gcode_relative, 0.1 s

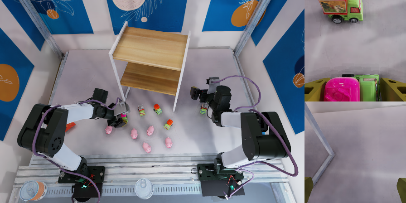R 395 -278 102, 90 19 -39, 13 -98 -16, 93. L 276 140 22, 15 -62 -77, -97 -26 1, 51. Camera -110 -11 850, 50 0 -87, -2 -100 -1

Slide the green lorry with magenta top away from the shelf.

T1 G91 G1 X0.0 Y0.0 Z0.0 A0.0 B0.0 C0.0 S92.4
T2 G91 G1 X0.0 Y0.0 Z0.0 A0.0 B0.0 C0.0 S48.5
